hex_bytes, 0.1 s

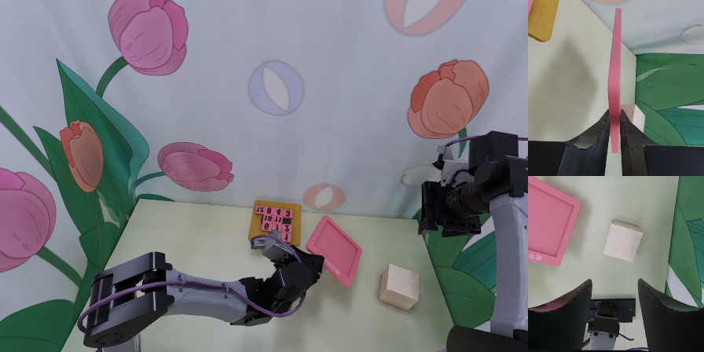R 383 511 345, 4 90 43, 99 1 -12, 49. L 150 663 353, 48 26 84, 49 -87 -1, 10. Camera 815, 1 71 71, 100 -1 0

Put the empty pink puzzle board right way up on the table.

8008008008008008006DB7CF7AA82284C7C373EFFF
